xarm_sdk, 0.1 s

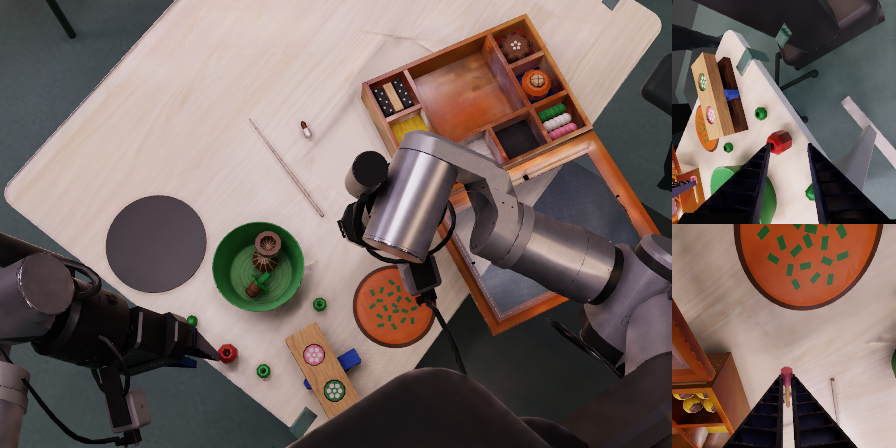R 360 -223 44, 13 -3 -99, 17 99 0, 10. L 324 66 42, -47 -40 -79, 31 77 -57, 39. Camera 136 -16 1105, 23 -14 -96, -54 -84 0
right.set_servo_cartesian([360.2, -222.9, 43.7, -179.8, 7.6, 170.3])
right.set_gripper_position(83)
left.set_servo_cartesian([324.1, 66.2, 41.8, -144.4, -13.6, 148.7])
left.set_gripper_position(319)

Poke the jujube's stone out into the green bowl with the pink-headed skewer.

right.set_servo_cartesian([360.3, -222.8, 43.7, -179.8, 7.6, 170.3])
right.set_gripper_position(0)
left.set_servo_cartesian([323.5, 66.0, 40.4, -139.1, -1.0, 138.9])
left.set_gripper_position(320)
